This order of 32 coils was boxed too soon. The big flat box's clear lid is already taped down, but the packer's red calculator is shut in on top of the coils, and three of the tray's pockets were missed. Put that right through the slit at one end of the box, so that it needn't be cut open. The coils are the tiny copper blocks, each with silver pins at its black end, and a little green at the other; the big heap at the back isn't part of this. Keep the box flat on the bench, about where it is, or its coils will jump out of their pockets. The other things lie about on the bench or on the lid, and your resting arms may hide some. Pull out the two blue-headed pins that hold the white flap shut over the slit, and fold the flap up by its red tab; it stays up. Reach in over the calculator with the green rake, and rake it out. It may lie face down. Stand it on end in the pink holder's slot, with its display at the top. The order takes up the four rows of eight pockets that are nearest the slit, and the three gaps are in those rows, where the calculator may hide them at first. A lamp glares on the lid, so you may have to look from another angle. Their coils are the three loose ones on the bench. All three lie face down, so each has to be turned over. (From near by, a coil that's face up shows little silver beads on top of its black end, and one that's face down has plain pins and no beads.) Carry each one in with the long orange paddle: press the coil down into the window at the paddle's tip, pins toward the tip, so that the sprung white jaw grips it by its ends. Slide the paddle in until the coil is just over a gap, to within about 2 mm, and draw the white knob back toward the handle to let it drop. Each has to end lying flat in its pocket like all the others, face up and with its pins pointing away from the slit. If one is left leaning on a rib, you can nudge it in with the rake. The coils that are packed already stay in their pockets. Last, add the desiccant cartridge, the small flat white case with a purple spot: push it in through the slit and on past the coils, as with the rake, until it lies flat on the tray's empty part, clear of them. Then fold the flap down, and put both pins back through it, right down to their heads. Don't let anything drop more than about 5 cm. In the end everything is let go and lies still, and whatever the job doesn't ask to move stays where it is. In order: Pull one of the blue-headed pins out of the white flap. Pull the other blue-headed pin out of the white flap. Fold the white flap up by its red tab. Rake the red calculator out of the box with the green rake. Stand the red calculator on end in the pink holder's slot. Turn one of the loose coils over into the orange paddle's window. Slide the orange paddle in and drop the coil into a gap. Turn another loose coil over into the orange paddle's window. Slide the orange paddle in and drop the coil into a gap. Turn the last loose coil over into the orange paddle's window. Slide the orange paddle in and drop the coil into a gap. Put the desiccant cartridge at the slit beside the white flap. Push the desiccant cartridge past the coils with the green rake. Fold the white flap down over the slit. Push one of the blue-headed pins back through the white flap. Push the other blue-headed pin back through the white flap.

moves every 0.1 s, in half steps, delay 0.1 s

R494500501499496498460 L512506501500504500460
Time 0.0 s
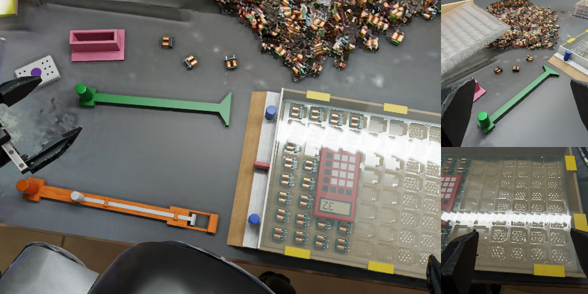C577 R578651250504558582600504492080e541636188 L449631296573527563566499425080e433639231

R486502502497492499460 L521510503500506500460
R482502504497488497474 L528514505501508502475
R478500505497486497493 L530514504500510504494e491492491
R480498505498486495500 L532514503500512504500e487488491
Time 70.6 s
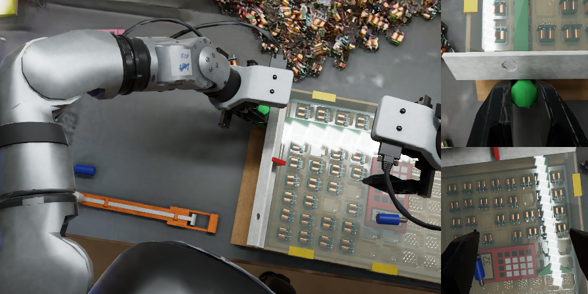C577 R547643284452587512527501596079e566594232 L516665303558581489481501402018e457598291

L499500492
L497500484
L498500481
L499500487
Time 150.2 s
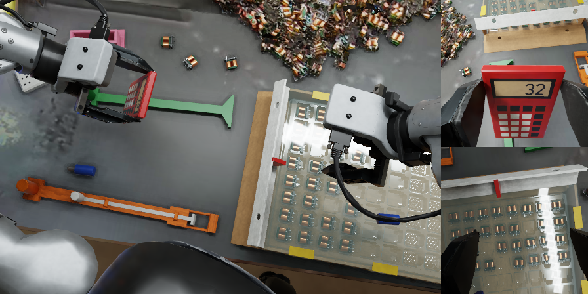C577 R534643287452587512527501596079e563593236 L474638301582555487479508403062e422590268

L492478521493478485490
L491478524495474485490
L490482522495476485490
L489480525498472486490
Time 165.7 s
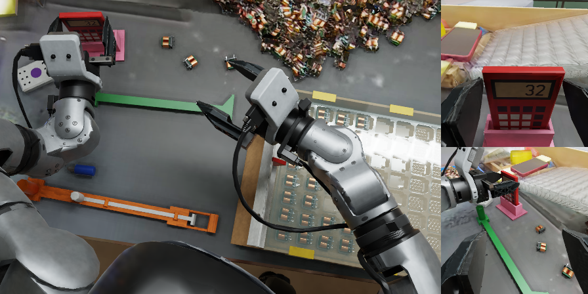C577 R495639306420519556557501582056e552623237 L447651336496510599600500504072e430612277

R524496476497498497494
R522494477495498498500 L506498499
R522492477 L504498500
R521494477495498498500 L504498500
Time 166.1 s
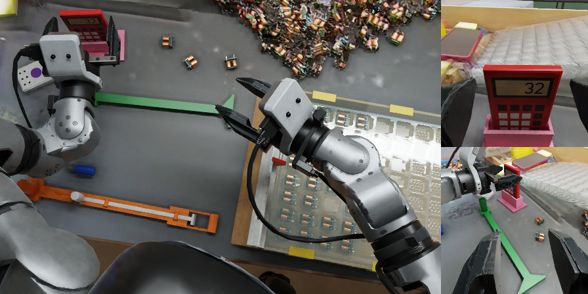C577 R500639302420523555557500582041e556621234 L447651336496510599600499504079e430612277

R522494477497498497500 L506494493
R522494477496498495500 L504490485
R524494476496500495500 L504488480
R524494476495500498500 L506488480
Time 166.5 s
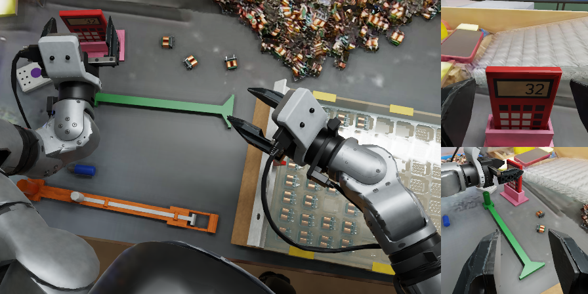C577 R504638298420526554556500583041e560619230 L446650335496509599600500504079e429611277

R524494476495498498500 L505488478
R525492478 L505488478
R524494480495500498500 L506490480
R523494478495500498500 L507490481497502499463
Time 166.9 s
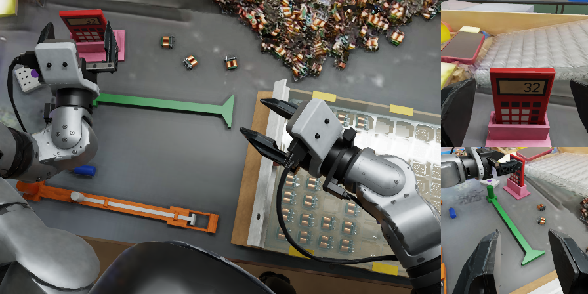C577 R508637294420529553555500584041e563616226 L447648332496509600600500504079e428609276

R525494478494500496500 L508488483496502500463
R527494477496498495500 L509488485494502501477
R527494477 L512486488496504500495
R527494477495500498500e510492474 L512486488496504500500
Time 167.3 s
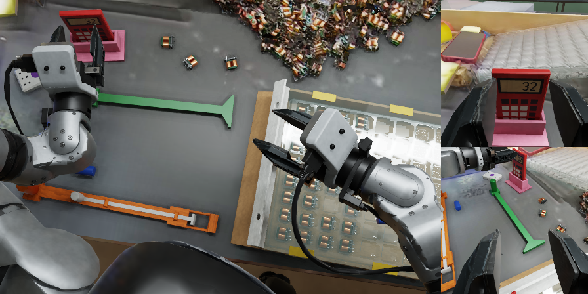C577 R512636290420532551554500584041e565613223 L447646330495511599600499505043e427607276

R527492477497500497500 L512486488496502500500
R526492479496500495500 L512488488
R519496489 L520486495491502500500
R509498496 L526482504487504500500
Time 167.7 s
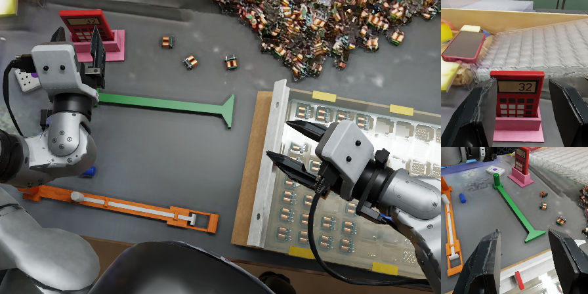C577 R515635286421535550553500585041e567612219 L448643328496513599600500504043e426604275

R506500499 L527482507482502499500
R506500499 L528488505479502498500
R506500499 L531488506479502498500
R506502499 L523492503487502500500
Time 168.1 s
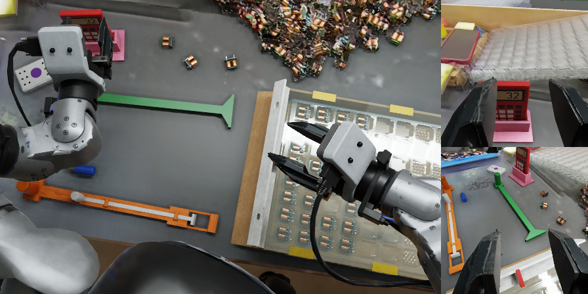C577 R515634286420535549553500585041e567611218 L452639330496522598600500504043e425599274

R507502501 L526498504487502500500
R507502501 L532498507487502500500
R507502501 L538496511484500499500
R507502501 L538500511484500499500
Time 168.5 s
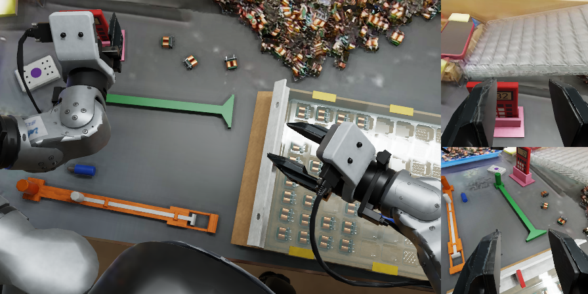C577 R515635286420535549553500585041e567611218 L456639331495530595600501505043e425596274

R507502501 L537500509484502499500
R507502501 L527498507488502499500
R507500501 L525504506488502499500
R507500501 L530510508488502497500
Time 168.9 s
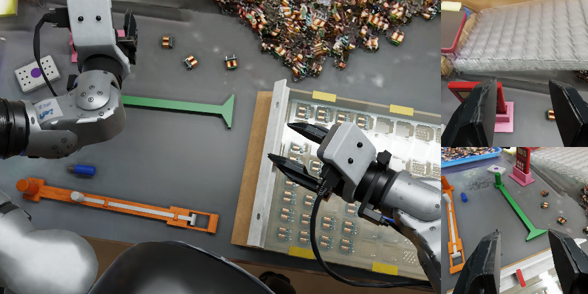C577 R516635286420535549553501585041e567611218 L460640333495539592600501505043e427596276

R505500502 L532512512486502498500
R503502501 L530512513486502498500
L530512513486502498500
L525506511490502498500e509516509
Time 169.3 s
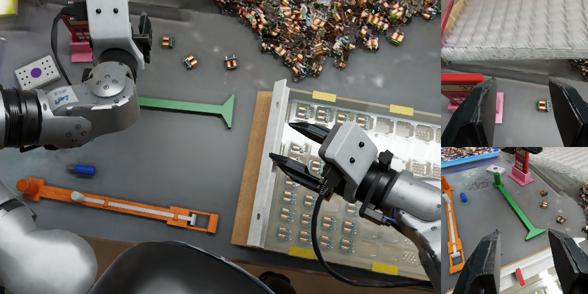C577 R516635286421535550553501585041e567611218 L465644334496549587600501504043e429597279

L522508510492500497500e508518507
L523508512492500497500
L529506515492502497500
L524514513488502499500
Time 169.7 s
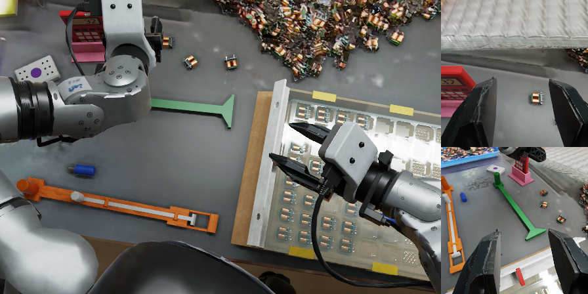C577 R516635286421535550553501585041e567611218 L468648334496556583600501504043e431601280

L523516512488502497500
L519502513494500496500
L521494517496500495500
L519502513494500496500
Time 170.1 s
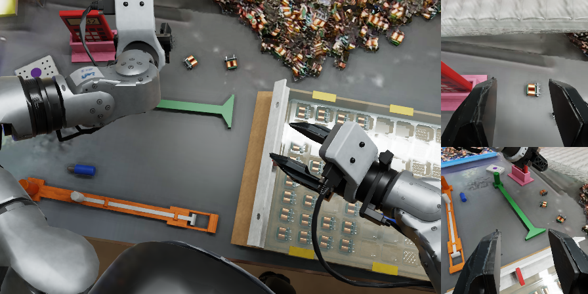C577 R516635286421535550554501584041e567611218 L471653335496563577600502504043e433607281

L516512510490500498500
L515506513492500497500
L512508512492500497500
L512506512494500496500
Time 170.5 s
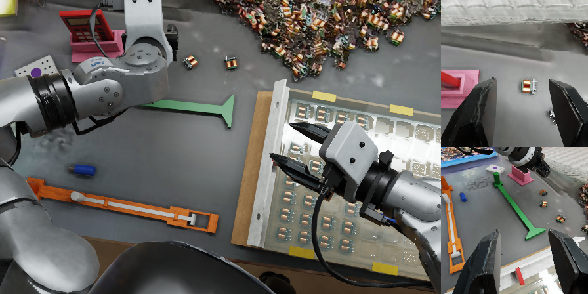C577 R516635286421535550554501584041e567611218 L473658336496569572600502504043e435612281

L511502510497500497500
L510502508497500497500
L510502507497502497500
L508502507497502497500e509524496
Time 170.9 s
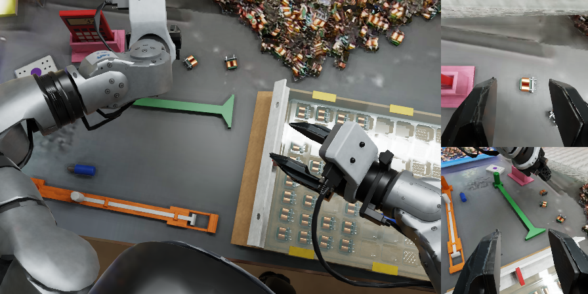C577 R516635286421535550554501584041e567611218 L473660336495573569600502505043e436614282

L508502507497502497500e509526496
L507496510499500498500
L507488515502500499500
L507494510
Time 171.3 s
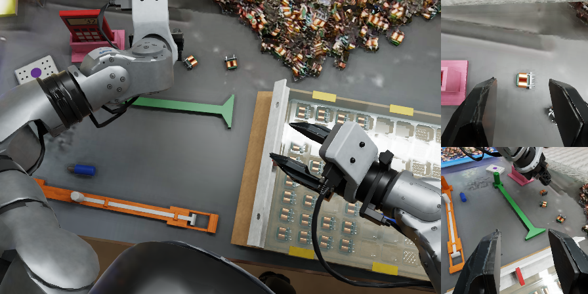C577 R516635286421535550554501584041e567611218 L474664336496576565600501504043e438618281

L509494511501502497500
L511494510499502498500e514522498
L512496508e516526497
L508492512501500497500
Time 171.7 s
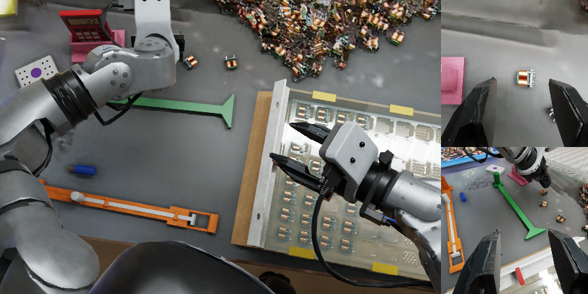C577 R516635286421535550554501584041e567611218 L475666336497579562600501504043e439620281

L500488515502498499500
L507496510
L513494509501502497500e517518499
L513492509e516520497
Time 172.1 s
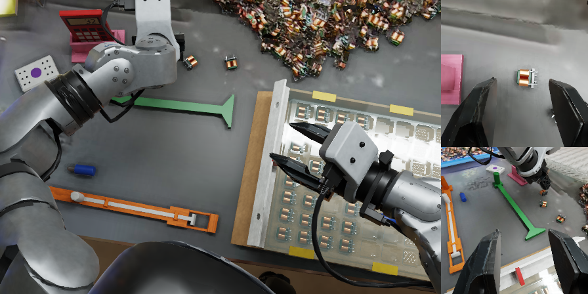C577 R516635286421535550554501584041e567611218 L475667336495580560600502505043e441622280

L505488511
L499484512
L503486507
L505488506
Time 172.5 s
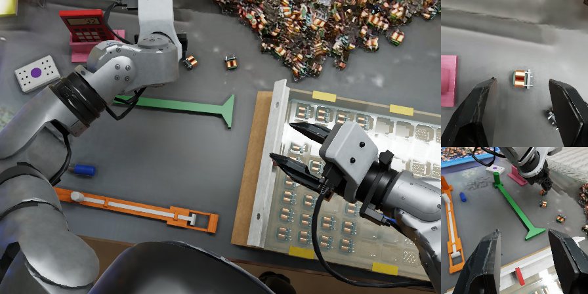C577 R516635286421535550554501584041e567611218 L475668337496580559600501505043e442625280

L507488506
L507488506
L507488506
L507488506
L507488506
L507488506
L506488504
L506490504
L505494502
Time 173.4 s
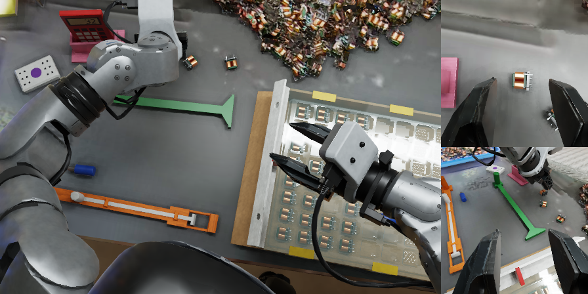C577 R516635286421535550554501584041e567611218 L475667337497580560600501504043e442625280

L503494503
L503494503
L503494503
L503494503
L503494503
L503496501
hold
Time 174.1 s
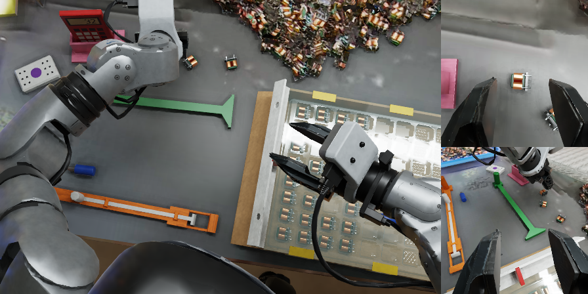C577 R516635286421535550554501584041e567611218 L476667337497580561600501504043e443625280

hold
hold
hold
L500506504497502499494
L499512507497504499494
